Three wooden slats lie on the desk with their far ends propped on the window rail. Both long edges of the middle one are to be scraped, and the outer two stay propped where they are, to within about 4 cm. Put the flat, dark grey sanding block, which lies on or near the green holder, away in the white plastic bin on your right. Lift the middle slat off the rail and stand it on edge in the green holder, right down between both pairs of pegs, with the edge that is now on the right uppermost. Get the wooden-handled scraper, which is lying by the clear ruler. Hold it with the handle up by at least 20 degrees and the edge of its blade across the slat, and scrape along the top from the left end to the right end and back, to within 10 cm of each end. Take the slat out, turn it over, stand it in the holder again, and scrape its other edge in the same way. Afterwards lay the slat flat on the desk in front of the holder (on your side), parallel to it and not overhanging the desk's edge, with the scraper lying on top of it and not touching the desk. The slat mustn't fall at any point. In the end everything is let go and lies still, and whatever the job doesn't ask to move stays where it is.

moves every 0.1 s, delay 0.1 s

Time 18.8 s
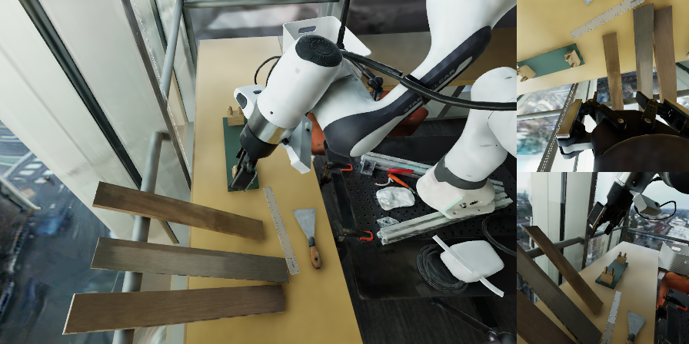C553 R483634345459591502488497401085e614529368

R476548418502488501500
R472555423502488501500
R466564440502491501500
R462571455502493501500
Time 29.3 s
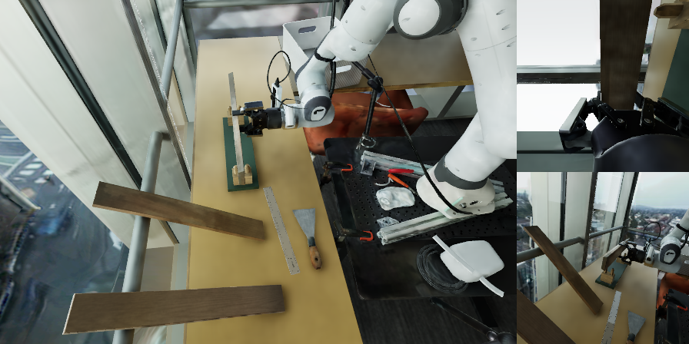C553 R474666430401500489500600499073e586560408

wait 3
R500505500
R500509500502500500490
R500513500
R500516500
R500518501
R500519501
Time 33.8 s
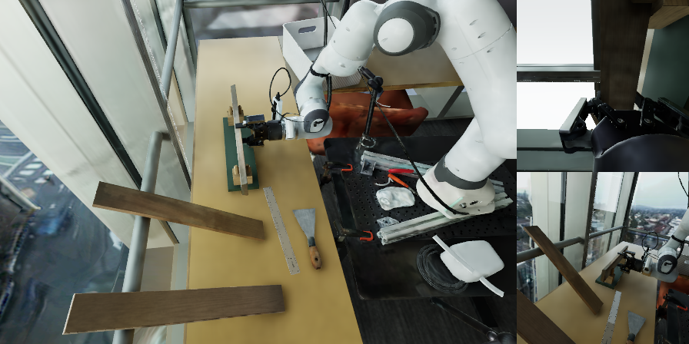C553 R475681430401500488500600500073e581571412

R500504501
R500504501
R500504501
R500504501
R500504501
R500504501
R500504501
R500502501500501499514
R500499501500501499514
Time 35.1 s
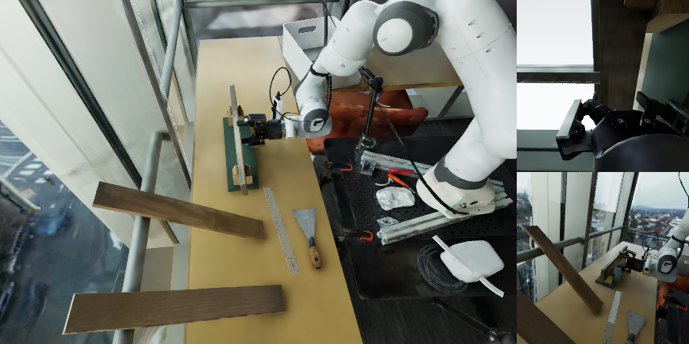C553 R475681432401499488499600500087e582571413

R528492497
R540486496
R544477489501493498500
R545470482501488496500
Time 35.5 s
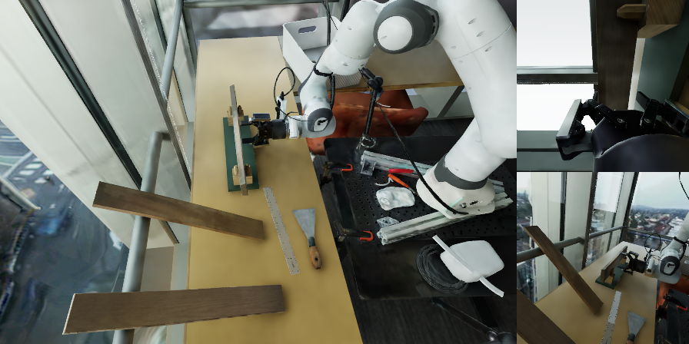C553 R481682433401500488500600499087e583571415

R538461470503478494500
R532454460502470492500
R529450449503462490500
R529450444504458487500
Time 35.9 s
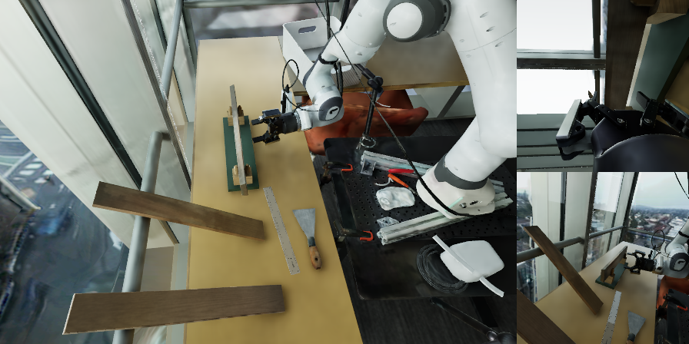C553 R490677427406505466504600503087e588564415

R528454441506455486500
R527458439508454485500
R526462438510454485500
R526466437512454486500
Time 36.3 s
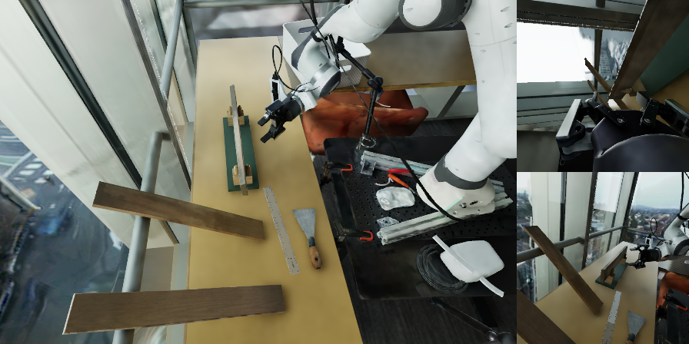C553 R498666413432519429512598515087e591555410

R527470438514455487500
R528472440515455488500
R529475441517455489500
R530476442519456490500
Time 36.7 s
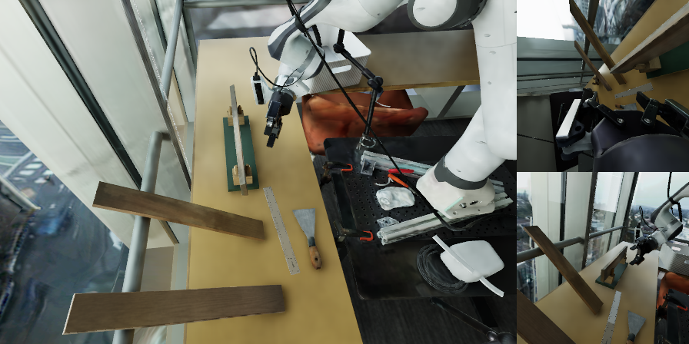C553 R505660397474538411511593536087e590552403

R530479443520456493500
R531480443521456495500
R531482443522457497500
R532484443523457499500
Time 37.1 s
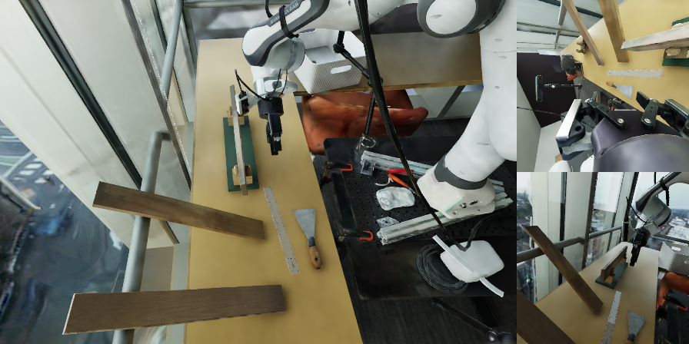C553 R512658382516557420494582557087e588549392

R533487443523458502500
R532490444524459505500
R533494445524459508500
R536498445523459510500
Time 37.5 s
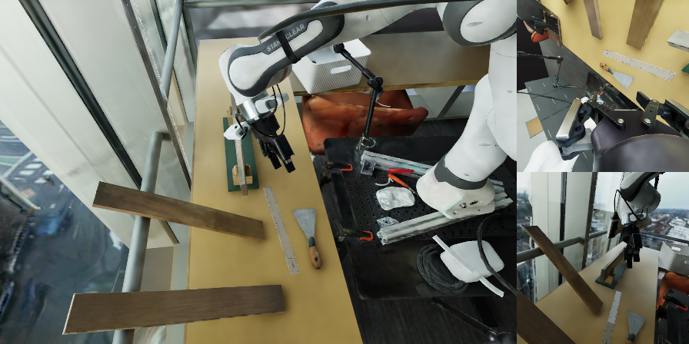C553 R517658366544575450463566566087e588545379

R539501445522459513500
R541504446520459515500
R543508448519460517500
R545510450517460518500
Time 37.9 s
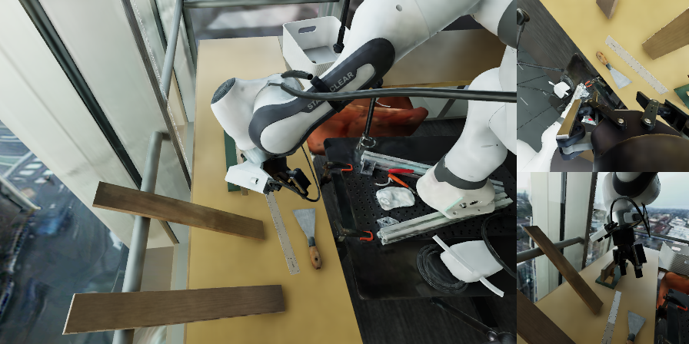C553 R522662350546588490428543555087e594540366

R546514452516460519500
R546518453514460520500
R544522457512462520500
R543526461510464519500
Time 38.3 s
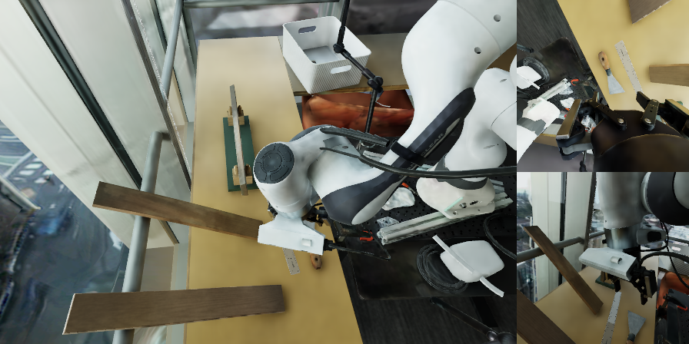C553 R529669333524595521405519524087e602536357

R538540472508471515500
R533553481506477512500
R526562493504487507500
R519568501502494502500
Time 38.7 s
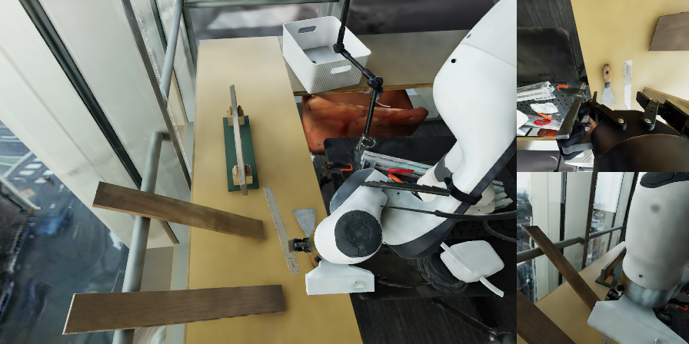C553 R536681322498595532400501494087e605536351

R513562505
R508553507
R505537505
R504525502
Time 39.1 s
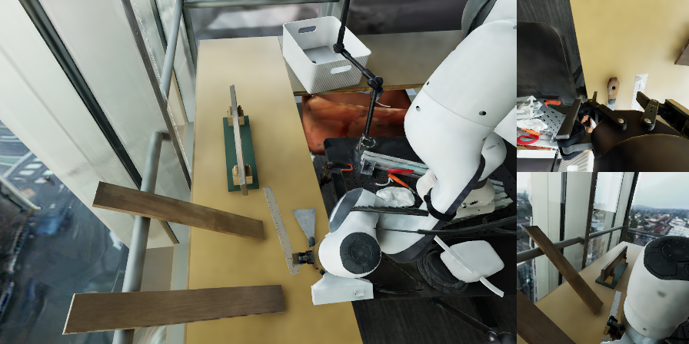C553 R539700322497595531400501490087e596544346

R504512500
R505503500
R506498501
R507495503
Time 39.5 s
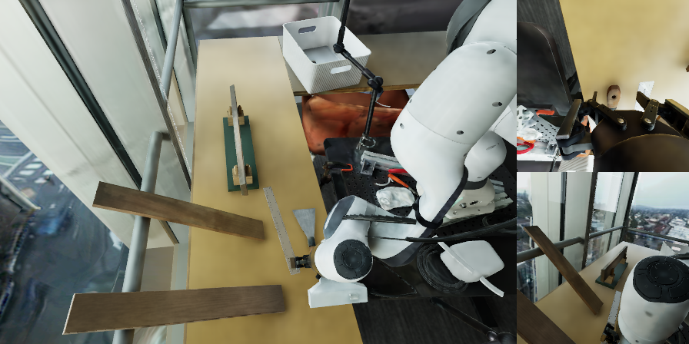C553 R538706322498595531400501490087e592548344

R507495504
R508495504
R508495503
R507495504
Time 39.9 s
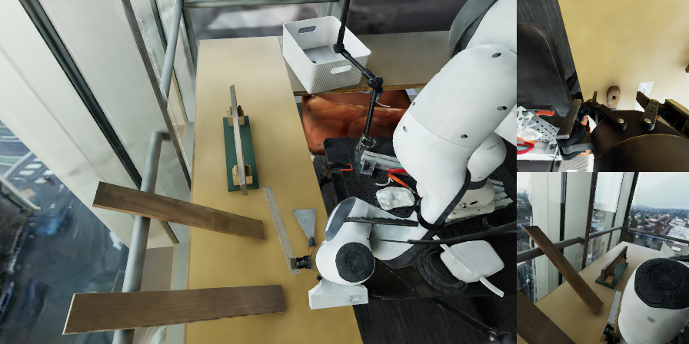C553 R538706322497595533400500490087e592548342

R504495503
R502495503
R500496502
R500498501
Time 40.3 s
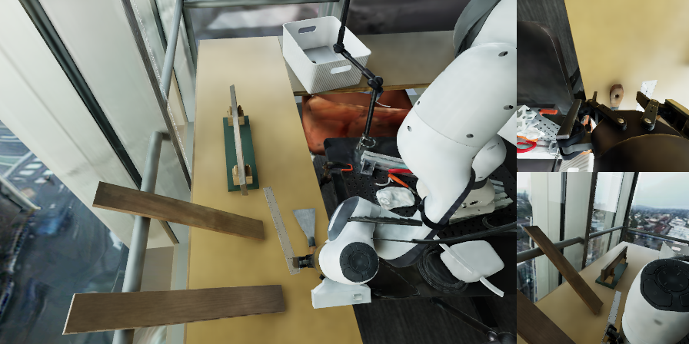C553 R540705322497594533400500490087e594547342

hold
hold
hold
hold
R500501500500500500460
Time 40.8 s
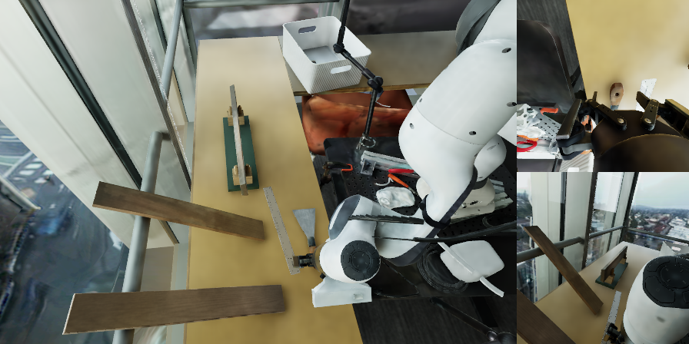C553 R540704323497594533400500490087e594546343

R500501500500500500460
R500501500500500500460
R500501500500500500460
R500501500500500500460
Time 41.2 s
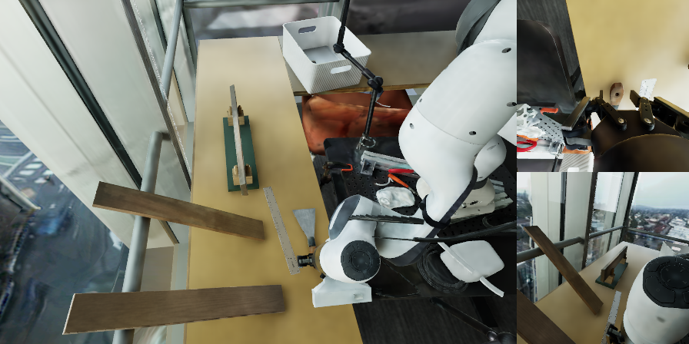C553 R540704323496594533400500490059e594546343

R500501500500500500460
R500501500500500500460
R500501500500500500466
R500501500500500500469
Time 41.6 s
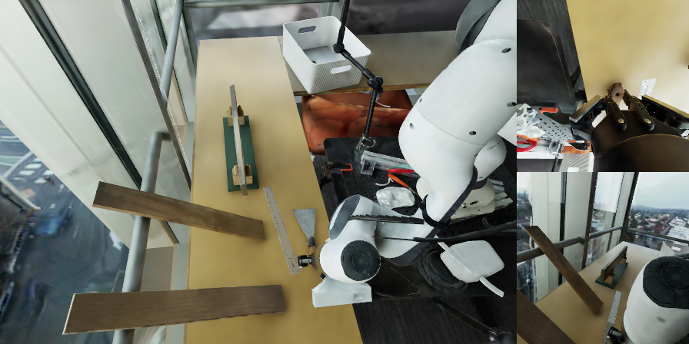C553 R540704323496594533400500490031e594546343

R500501500500500500469
R500501500500500500469
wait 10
R500493499
R500485499e511491500
R498466500e522480509
R496448501499500500490
R488425505495499501490
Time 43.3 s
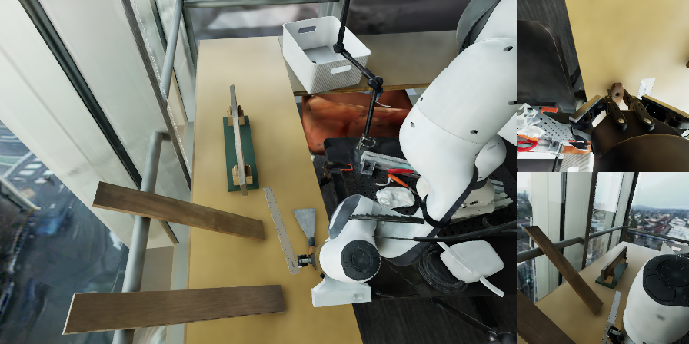C553 R539703323496594533400499491031e595545344

R481410509491498501490
R472404517485497502490
R466405523482496502490
R463409525480496502490
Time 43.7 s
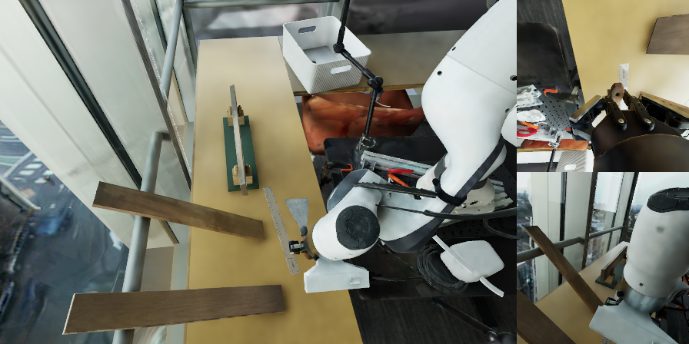C553 R530682324494597524401496491031e605536352

R462414523479495503490
R459422521479495503490
R454428519479495503490
R448445519482495503490
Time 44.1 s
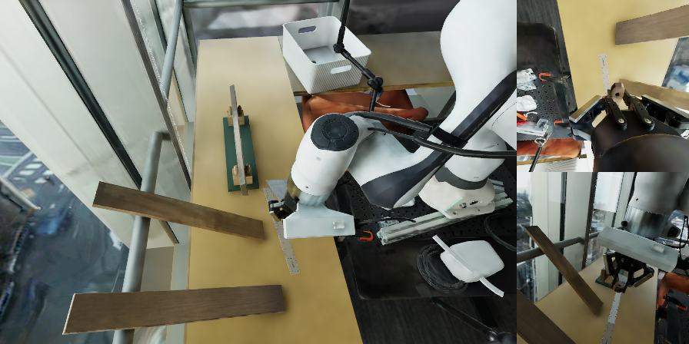C553 R516658333489599504401490491031e615529362

R443461519485495502490
R447481516490496501490
R451497512493496499490
R460506506496497498490
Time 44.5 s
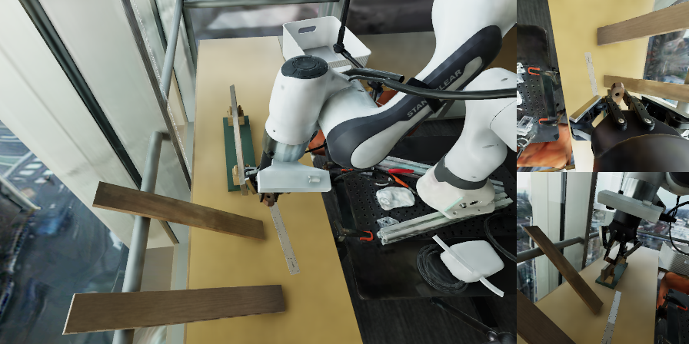C553 R502647341486599491402485490031e615529366

R468508501497497498490
R478504497497497499490
R486499495497498499490
R491494494497498499490
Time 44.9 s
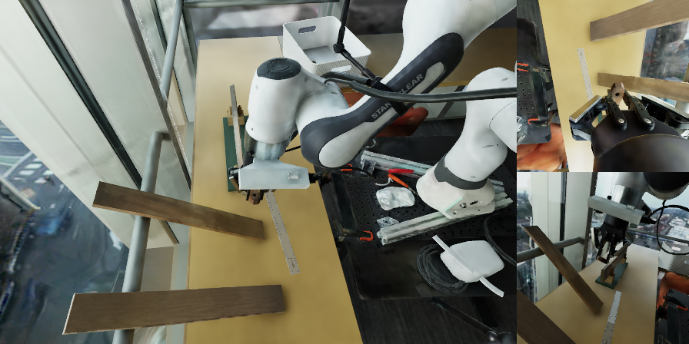C553 R494651343487599490402486490031e607532365

R494491495497498500490
R495491495497498500490
R496491495497498500490
R497493496
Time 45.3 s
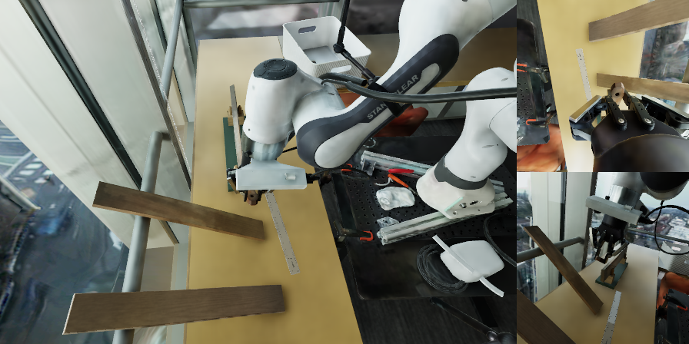C553 R493650343487599489402485489031e606532365

R498495498
R499497499
hold
hold
